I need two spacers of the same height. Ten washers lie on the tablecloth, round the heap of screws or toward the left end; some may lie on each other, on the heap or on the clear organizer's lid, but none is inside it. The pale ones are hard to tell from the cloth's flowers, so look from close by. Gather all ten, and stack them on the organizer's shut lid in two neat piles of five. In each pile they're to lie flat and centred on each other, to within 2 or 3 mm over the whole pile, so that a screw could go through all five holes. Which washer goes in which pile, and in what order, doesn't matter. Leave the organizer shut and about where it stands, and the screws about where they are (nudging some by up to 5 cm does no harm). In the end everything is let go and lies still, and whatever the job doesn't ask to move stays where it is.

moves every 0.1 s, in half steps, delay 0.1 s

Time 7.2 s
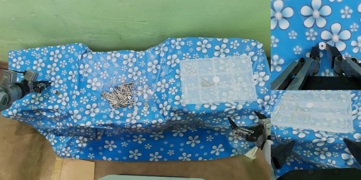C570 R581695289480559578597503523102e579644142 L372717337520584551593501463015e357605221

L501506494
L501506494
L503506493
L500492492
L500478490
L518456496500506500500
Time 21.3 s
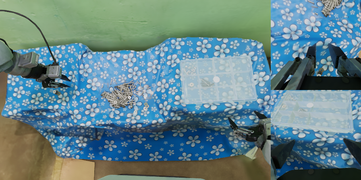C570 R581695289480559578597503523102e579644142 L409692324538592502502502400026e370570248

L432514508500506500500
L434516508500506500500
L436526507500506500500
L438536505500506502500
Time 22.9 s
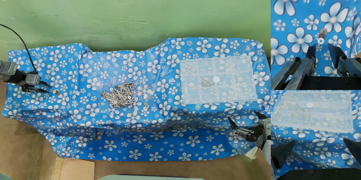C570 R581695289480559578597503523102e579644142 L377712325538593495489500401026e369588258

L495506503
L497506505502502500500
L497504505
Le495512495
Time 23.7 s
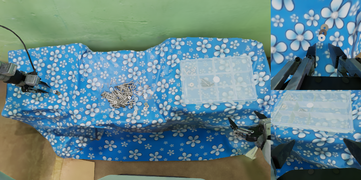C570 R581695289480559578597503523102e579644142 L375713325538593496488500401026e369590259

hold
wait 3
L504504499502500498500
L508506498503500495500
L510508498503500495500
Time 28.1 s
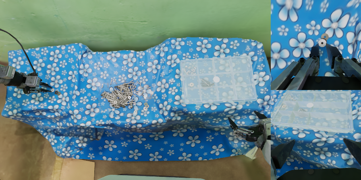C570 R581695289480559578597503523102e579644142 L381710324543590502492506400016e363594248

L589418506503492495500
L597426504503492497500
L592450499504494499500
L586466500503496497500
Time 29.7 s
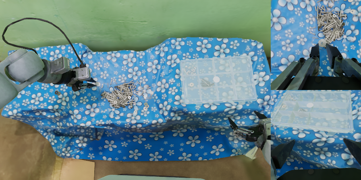C570 R581695289480559578597503523102e579644142 L441691323542590514516507402016e362590242

L574500491500496500500
L574500491500496500500
L574500493500494500500
L574500491500496500500
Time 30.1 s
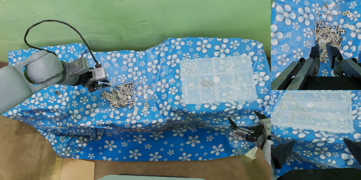C570 R581695289480559578597503523102e579644142 L456691322541590516522508403016e366587251

L574500491498496500500e534474556
L576500492498494500500e541468561
L570502493500496502500
L570502491500496502500
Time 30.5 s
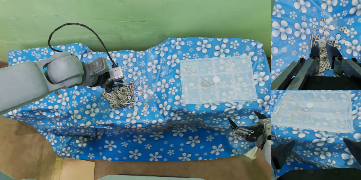C570 R581695289480559578597503523102e579644142 L470691321540590518527507404016e373582262

L574500491500494500500e553472558
L574498491500496500500e561464559
L568500494500496502500
L571500495500494500500
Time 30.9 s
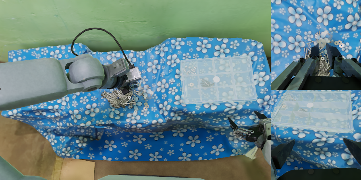C570 R581695289480559578597503523102e579644142 L485691320539590520532507405016e384578274

L572500493500496500500e570472553
L572500493500496500500e582462550
L567498500502494502500
L567500500502494502500
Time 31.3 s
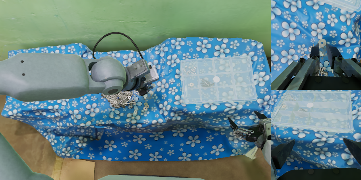C570 R581695289480559578597503523102e579644142 L499691319538590522536507407016e398573284

L573500497500494500500e584476538
L575500496500494500500e591470534
L568498504502494502500
L568502502502494500500
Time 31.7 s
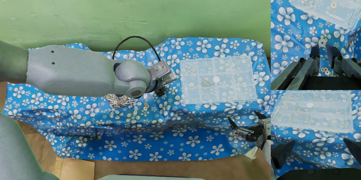C570 R581695289480559578597503523102e579644142 L514692318536590523541507409016e414570292

L563506499502494500500
L553508497e557502519
L545506499500496498500e546502513
L525504503
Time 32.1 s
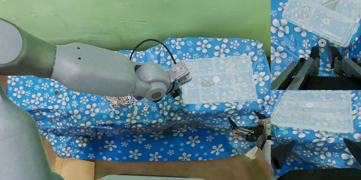C570 R581695289480559578597503523102e579644142 L525693317535590525544508411016e425571296

L521506502
L520510500
L520510498500498500500
L514508499
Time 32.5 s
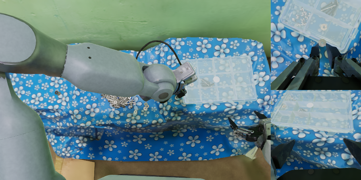C570 R581695289480559578597503523102e579644142 L529694318535590526545508411016e430573298

L514506499e504522509
L513506501500498500500e502524510
L512506499
L512506499
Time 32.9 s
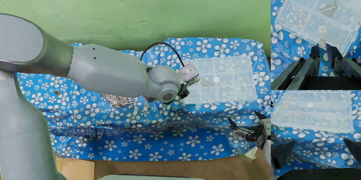C570 R581695289480559578597503523102e579644142 L531696318534590526546508412016e431576299

L510504498
L506502501
L504500501e497510503
Le497510503
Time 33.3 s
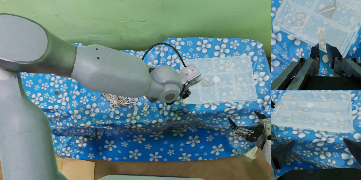C570 R581695289480559578597503523102e579644142 L533697318534590526546508412016e432577299

hold
hold
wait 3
L511500506500498500500
L519500510
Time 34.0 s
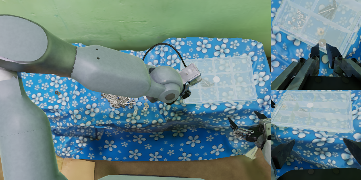C570 R581695289480559578597503523102e579644142 L533697318534590526547508412016e432578300

L519500510
L514502509500498500500
L511502506
L511502504e501518506
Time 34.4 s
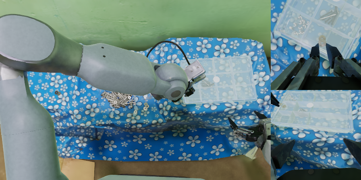C570 R581695289480559578597503523102e579644142 L537696320534590527548508413016e435579300

L509500504e499518504
L507506505
L505510505
L502510500
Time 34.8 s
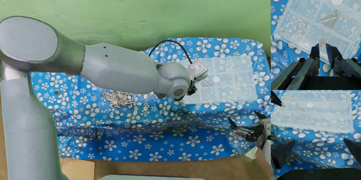C570 R581695289480559578597503523102e579644142 L538697321534590527548508413016e436581301

L500506498
hold
hold
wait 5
L500500500502500500514
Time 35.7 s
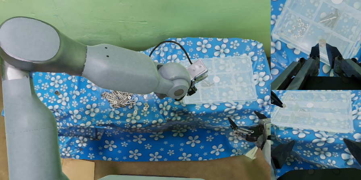C570 R581695289480559578597503523102e579644142 L538698321534590527548508413016e436582301

L500500500502500500506
hold
hold
hold
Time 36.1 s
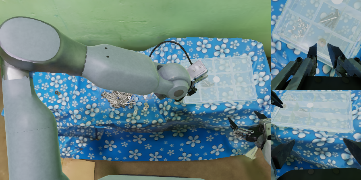C570 R581695289480559578597503523102e579644142 L538698321534590528548509413022e436582301

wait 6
L502490500500500500505
L502478498500500500505
L475468499500504500500
L447464503500506500500
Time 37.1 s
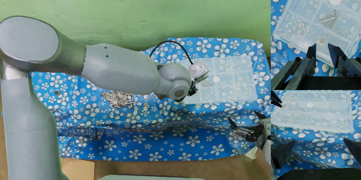C570 R581695289480559578597503523102e579644142 L538696320534590527547509412026e434580301

L429474505500506500500
L429486501500508500500
L428492499500508502500e449460470
L428494499500508502500e456452466
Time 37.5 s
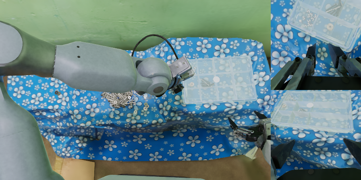C570 R581695289480559578597503523102e579644142 L525691321536590525542509410026e421575296

L425496502500508502500
L421498502500506502500
L425498502500506502500e453468463
L426500499498508500500e461464461
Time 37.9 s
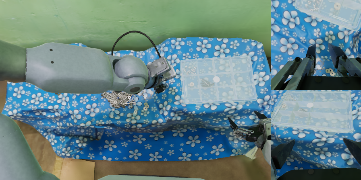C570 R581695289480559578597503523102e579644142 L510691321537590524537509407026e410569290

L425500504500508502500
L422500506500506502500
L427498501500506500500
L427498503500506500500e458480458
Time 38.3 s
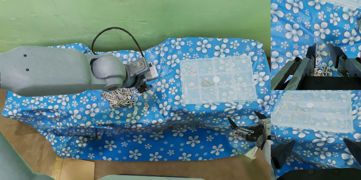C570 R581695289480559578597503523102e579644142 L495691321538590521530510405026e401565282

L427498501500506500500e465480458
L423498504500506502500
L425498504500506500500
L427498505500506500500
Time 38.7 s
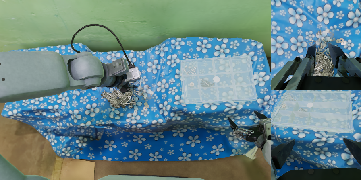C570 R581695289480559578597503523102e579644142 L481691321539590519524510403026e393562273

L424498506500504502500
L426498507500506500500
L426498507500506500500
L422498510500504502500e458514454
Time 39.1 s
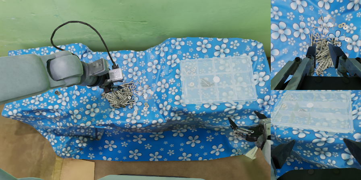C570 R581695289480559578597503523102e579644142 L466691321539591516518509402026e385562265

L426496507502506500500e458516454
L428496507502506500500
L426498507500504500500
L426496507500504500500
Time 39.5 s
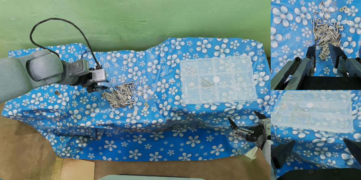C570 R581695289480559578597503523102e579644142 L451691321540591514512510401026e378564256

L422498508502506502500
L424498508502506502500e472520463
L426498507500504500500e472524465
L426496509500506500500
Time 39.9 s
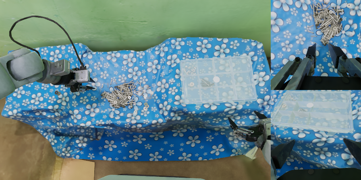C570 R581695289480559578597503523102e579644142 L436691321540591511506510401026e373566249

L422496510502506500500
L424498510502504500500
L424500508500504502500
L424498508500506502500
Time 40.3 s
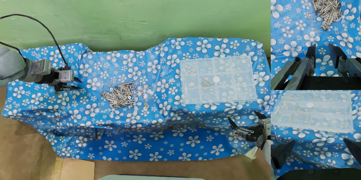C570 R581695289480559578597503523102e579644142 L422691322541591509500510400026e369570244

L424498508502506500500e481526479
L424508508502506500500e482530483
L426514507502506500500
L426516507500506502500
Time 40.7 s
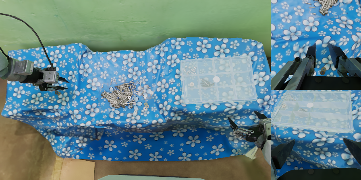C570 R581695289480559578597503523102e579644142 L407692322541591507494510401026e367573242

L429528505500506502500
L434536506500506502500
L435542503500504500500
L442544504500506502500e496534519
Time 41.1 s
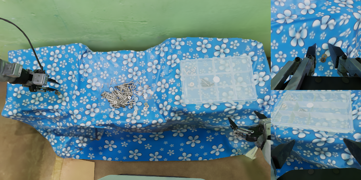C570 R581695289480559578597503523102e579644142 L394698322541591505488511401026e366577245

L451546502
L464540504500504500500
L468532503
L478520505
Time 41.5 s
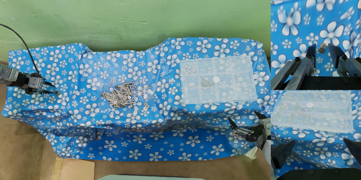C570 R581695289480559578597503523102e579644142 L386707322541591503484511402026e366583249

L484516503500502500500e496522501
L487514505e494524499
L486514503
L488512502500502502500
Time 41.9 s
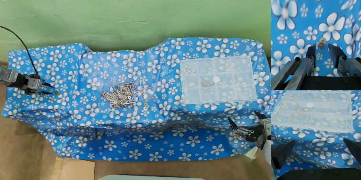C570 R581695289480559578597503523102e579644142 L383710323541591502482510402026e366586251

L490510502
L491508504
L490508502e495518495
L491508504e492520493
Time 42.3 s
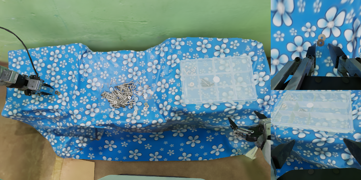C570 R581695289480559578597503523102e579644142 L381712323540592502481510402026e366588252

L493506504502500498500
L497502503
hold
hold
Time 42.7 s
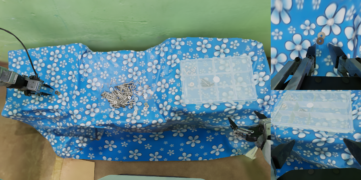C570 R581695289480559578597503523102e579644142 L380714323541591502480511403026e366590252

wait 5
L502504502498500500500
L504508501
L506508501497500503500
L507508503494500501500
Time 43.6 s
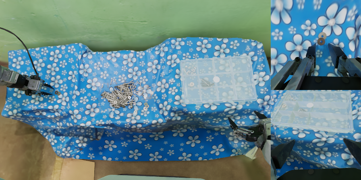C570 R581695289480559578597503523102e579644142 L380714323541591501481510402026e366590253

L511508502
L506510501497502503500e499516504
L504506499e495516495
L507504503
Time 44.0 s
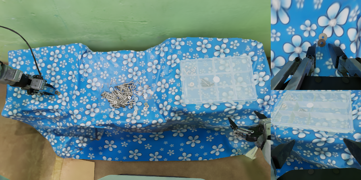C570 R581695289480559578597503523102e579644142 L382716324539592498480507402026e367591255

L502506500
L498508498
L498506502
L498506502
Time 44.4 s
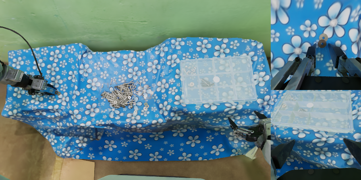C570 R581695289480559578597503523102e579644142 L382717324540592498480506402026e367593255

L498504502e495514497
L498506500e495516495
L500500500
L500500500
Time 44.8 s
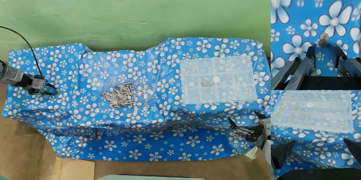C570 R581695289480559578597503523102e579644142 L382718324540592498480507402026e366594255

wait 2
L498504498
L498506500
L498506500500500500487
L498506498500500500487
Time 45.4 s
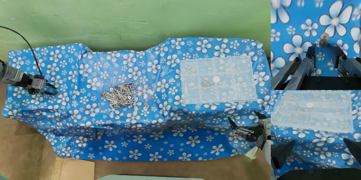C570 R581695289480559578597503523102e579644142 L382718325540592499480507402024e366594255

L497506495498500500492
L496506493
L496506493
L496506493
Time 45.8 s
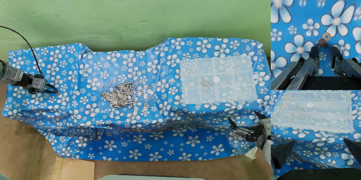C570 R581695289480559578597503523102e579644142 L382718325540591499480508402017e367595255

L496506493
L496506493
L496506493
L496506493
L496506493
L496506493
L496506493
L496506493
L496502493498500502509
L496498493498500502509
L492488493498500500507
L491480498
